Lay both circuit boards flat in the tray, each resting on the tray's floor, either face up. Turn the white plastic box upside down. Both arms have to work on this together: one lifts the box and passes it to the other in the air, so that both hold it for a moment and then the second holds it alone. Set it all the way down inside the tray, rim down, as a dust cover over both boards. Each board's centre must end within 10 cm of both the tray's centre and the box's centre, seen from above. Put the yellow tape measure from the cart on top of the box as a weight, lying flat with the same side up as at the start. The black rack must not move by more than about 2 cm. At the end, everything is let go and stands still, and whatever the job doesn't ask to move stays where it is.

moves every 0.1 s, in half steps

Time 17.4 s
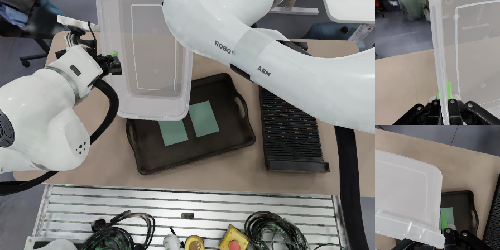C570 R501615356491595531597502524010e579565241 L452634349526556579597488477007e401555209

L498500498500500500540
L498500498500500500540
L498500498500500500540
L502502496500500500540
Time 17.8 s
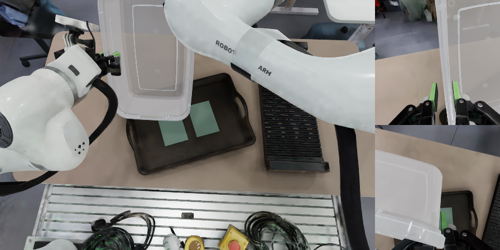C570 R502615357491595531597501524010e579565241 L452633349525556579597488477032e401555207

R496498500 L499490482500500500538
L491478467500500500529
L477464434496502500521
L467456414492502503511
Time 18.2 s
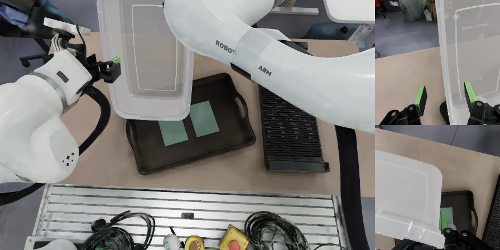C570 R501615357491595531597501524010e580565240 L449628340526557578596488476065e400558194

R496498500504494506490 L448474398479506512508
R494498498509486511490 L436500397463508519505
R495500492516474521490 L425520405454510524511
R493500488520466525490 L427520413454510526506
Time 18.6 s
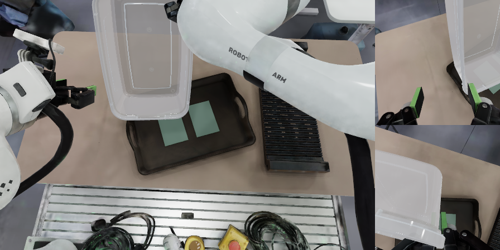C570 R500614357477590536592508538010e583562235 L435628320521578559596495472075e401571167

R489500487524462530490 L432524419454510524515
R489502487524460530490 L434520421456510523510
R489500487524458532490 L445516432463510519508
R489500487524458532490 L454514443469508516500
